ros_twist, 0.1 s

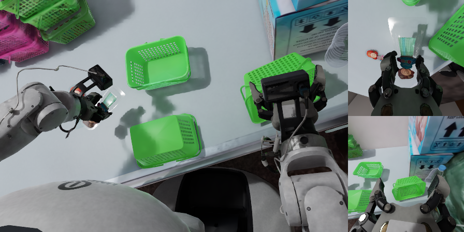R 351 -237 297, 95 17 -27, 18 -98 1, 120. L 337 280 116, 21 -4 -98, -67 -73 -11, 47. Camera 149 -203 878, 20 30 -93, 4 -95 -30

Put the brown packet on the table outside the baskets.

right_twist: {linear: {x: 0.000, y: 0.000, z: 0.000}, angular: {x: 0.00, y: 0.00, z: 0.00}}
right_gripper: {position: 0.120}
left_twist: {linear: {x: -0.049, y: 0.033, z: -0.035}, angular: {x: 0.00, y: 0.09, z: 0.05}}
left_gripper: {position: 0.040}
